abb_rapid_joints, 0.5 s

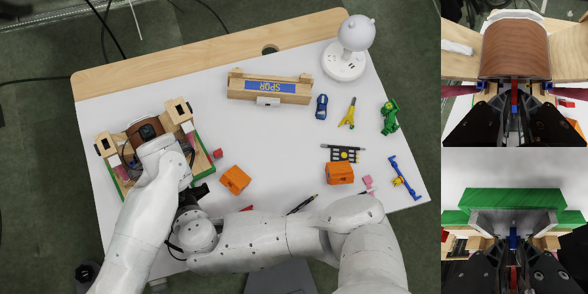R joints -56 -66 -5 -83 -111 8 53, 414 5 81, 78 15 -61, -20 98 0, 12. L joints 71 -94 -55 -77 -70 42 76, 449 13 130, 37 7 -92, 20 -98 0, 10. Camera 83 -37 1230, 31 -8 -95, -26 -96 0
T_ROB_R: MoveAbsJ [-55.7,-66.4,-4.8,-82.9,-110.6,7.6,53.4], vmax, fine, tool0;
T_ROB_R: g_MoveTo 11.9;
T_ROB_L: MoveAbsJ [70.6,-94.4,-55.3,-77.2,-70.0,42.1,75.9], vmax, fine, tool0;
T_ROB_L: g_MoveTo 10.0;

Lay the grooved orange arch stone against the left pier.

T_ROB_R: MoveAbsJ [-55.7,-65.6,-5.0,-84.7,-110.7,7.4,54.4], vmax, fine, tool0;
T_ROB_R: g_MoveTo 24.1;
T_ROB_L: MoveAbsJ [71.0,-94.6,-55.5,-78.6,-70.4,42.7,77.5], vmax, fine, tool0;
T_ROB_L: g_MoveTo 22.0;
